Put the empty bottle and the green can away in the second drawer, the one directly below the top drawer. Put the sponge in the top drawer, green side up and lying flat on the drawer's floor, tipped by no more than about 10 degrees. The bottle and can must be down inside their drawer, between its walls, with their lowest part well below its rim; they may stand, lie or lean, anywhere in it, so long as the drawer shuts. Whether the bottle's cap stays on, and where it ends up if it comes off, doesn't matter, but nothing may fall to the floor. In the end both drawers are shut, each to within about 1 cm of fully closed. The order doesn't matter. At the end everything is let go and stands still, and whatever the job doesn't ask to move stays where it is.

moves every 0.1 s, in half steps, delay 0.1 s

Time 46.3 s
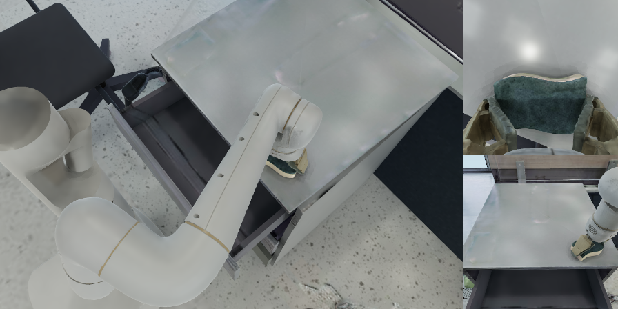C565 R534733355507599513412500547100e461660286

R500500500500500500460
R500500500500500500460
R500500500500500500460
hold
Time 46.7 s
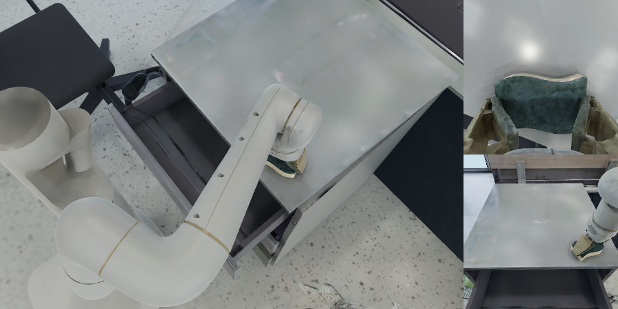C565 R534733355507599513412500547100e461660286

hold
R498468494
R494438488
R496426490
R496434490
R498462496
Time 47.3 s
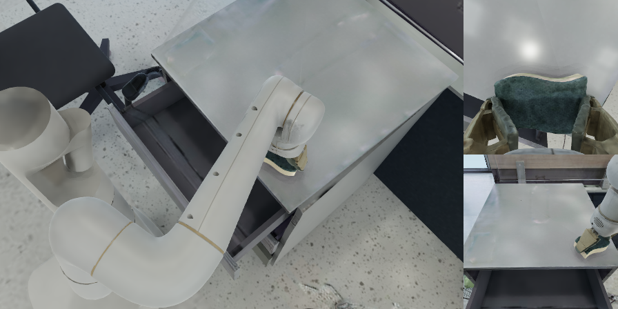C565 R532721353506599512412500547100e459659286

R500486500
hold
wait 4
R474502482500502502490
R446506462498506502490
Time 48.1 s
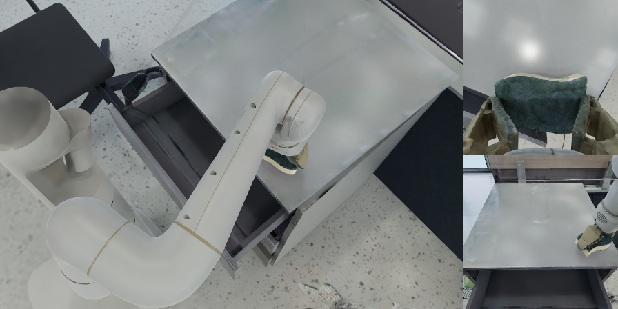C565 R531720352506599513412499547100e453658284

R420516440496508502490
R402522428496510504490
R398540431494512504490
R400556438494512502490
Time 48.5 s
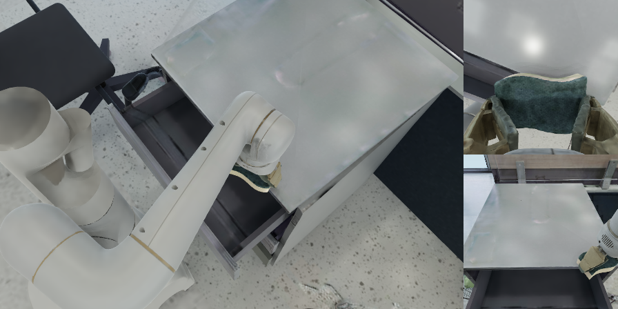C565 R512725340503599510415497553100e437655281

R424590464494508502490
R446612484496506500490
R464626506
R476628514500500500490
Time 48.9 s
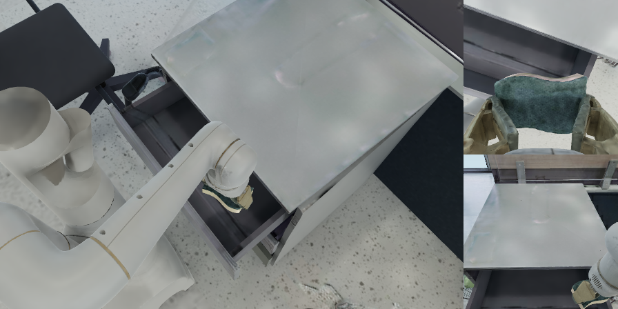C565 R500746337504600508418498557100e426653281

R482632524504496496490
R482634526506496494490
R492632522502496496490
R502630520
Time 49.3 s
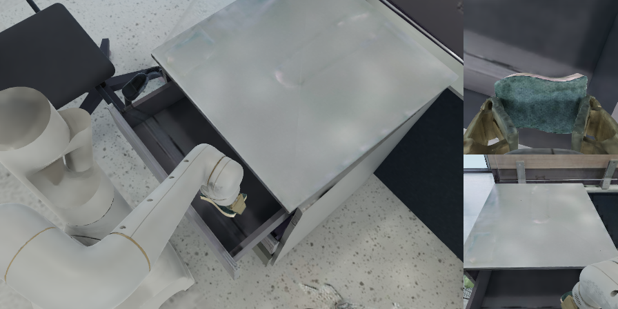C565 R499772341509599512417501556100e436655282

R504610518
R504590514
R504562508
R500546504
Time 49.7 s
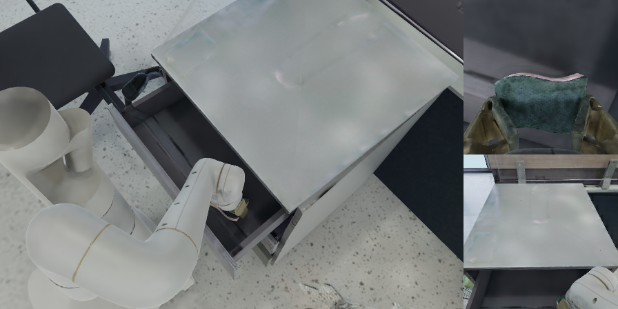C565 R500790345508599512416500555100e453659284

R500524502
R498510500
hold
hold
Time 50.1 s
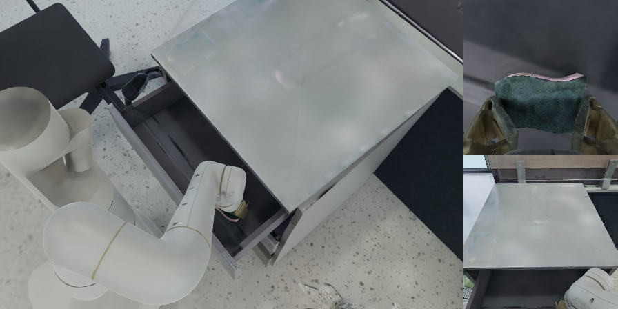C565 R501793345508599512416500555100e458660285

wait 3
R500502498502500498530
R500502498502500498530
R498500498500500500524
R500498500500500500506
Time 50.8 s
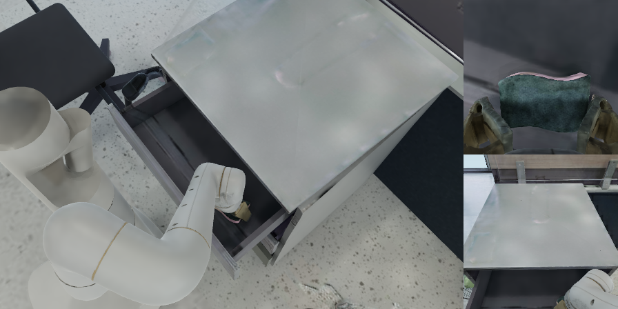C565 R501794345508599512416500555128e457660285

hold
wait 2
R498470500
R498442498
R502418496504502502500
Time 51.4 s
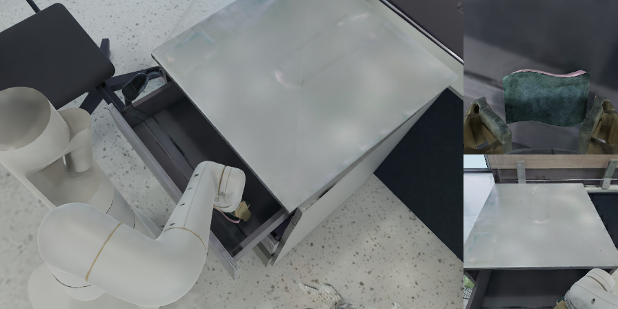C565 R500788344507599512416499554129e452659284

R502408494506504504500
R504416484516512514500
R500428476524518522500
R492434458526522524500
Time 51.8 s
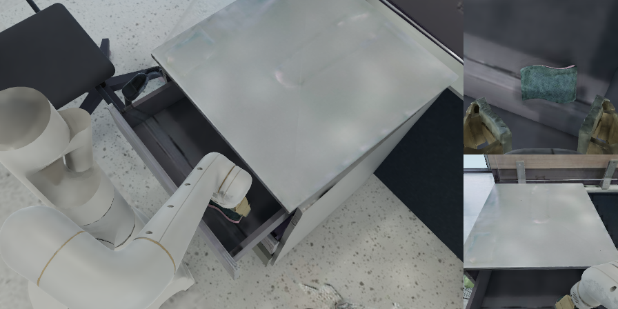C565 R498771343497597523420484558129e438656280

R482432448530522524500
R470432430530526522500
R462432420530528518500
R450448408526530512500
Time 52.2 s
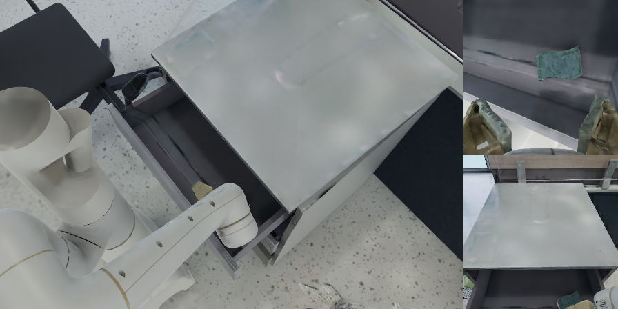C565 R491758331486588545434458562129e422656277

R442466400522530510500
R440520410516526508500
R448566424514524508500
R468594456510514508500
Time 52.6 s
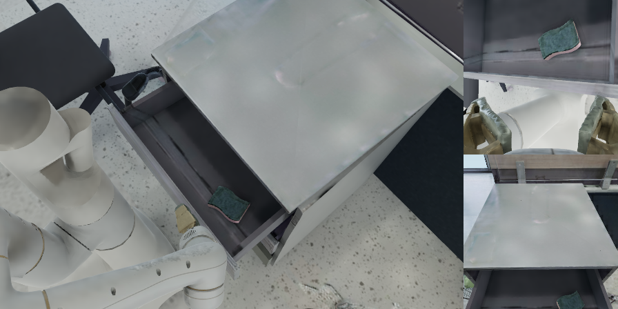C565 R479760314492580559447446566129e409656276

R490606482506508504500
R496588500
R494568504
R498536504
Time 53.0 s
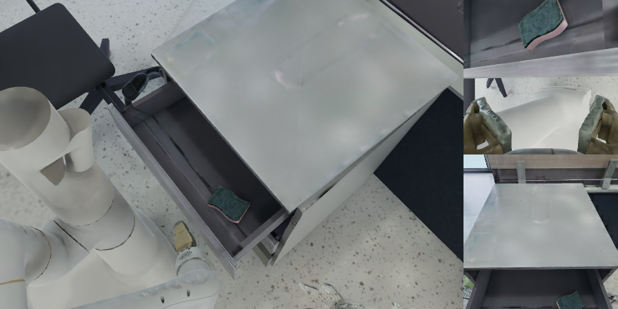C565 R479777312494579561451444567129e415659270

R496512502
hold
hold
R526502520500502494463
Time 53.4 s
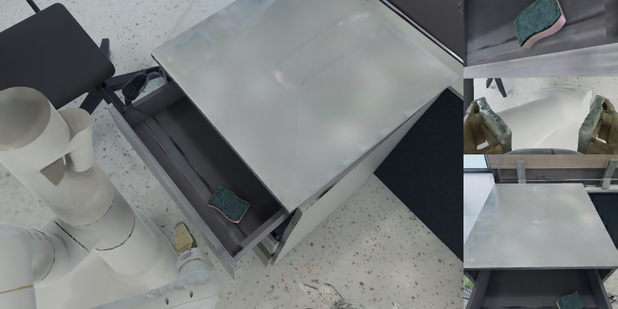C565 R478778313493579561451444566129e418660269

R552502540500504488463
R568502558500506486476
R580500566502508484495
R590496576502506480500
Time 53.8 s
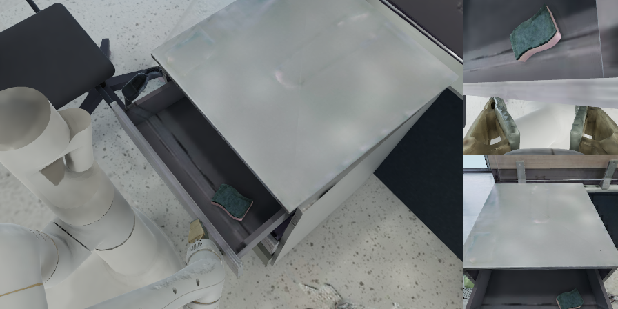C565 R491780322504579561449449569093e423660269

R588494574502506480500
R580494568502506482500
R578494564502506484500
R558496550502502490500
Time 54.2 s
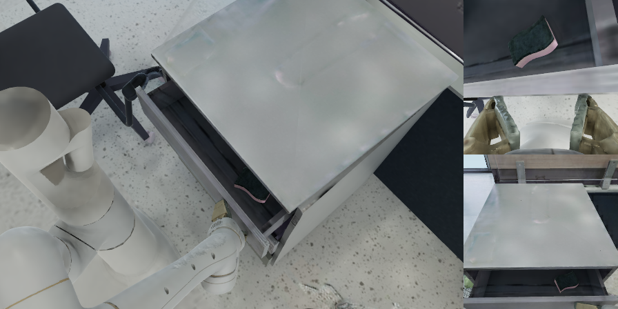C565 R507780335517578561448455572093e433661269

R542496538502500494500
R532498526
R530498524
R532498526
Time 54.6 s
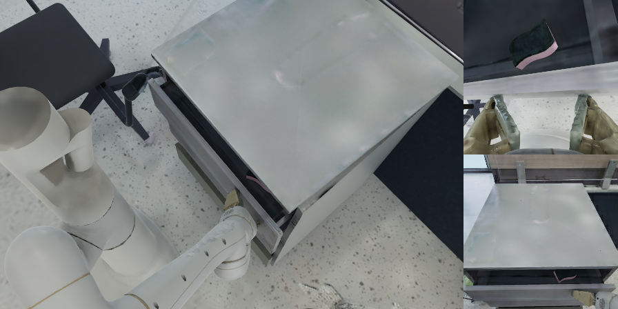C565 R514780340519577561447456572093e441662270

R532496526
R522496516
R512496508
R506498504
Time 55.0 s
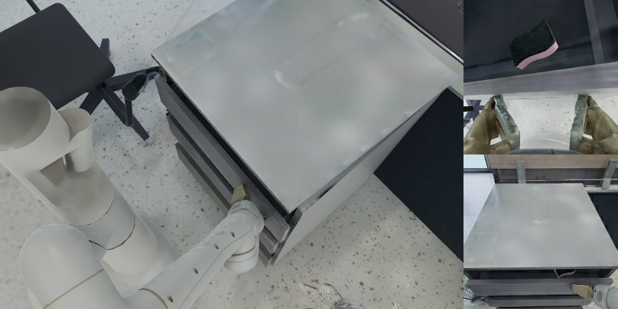C565 R517779343519577561446456572093e445662271

R506498502
R504498502
R504498502
R504498502
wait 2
R488484488500500498540
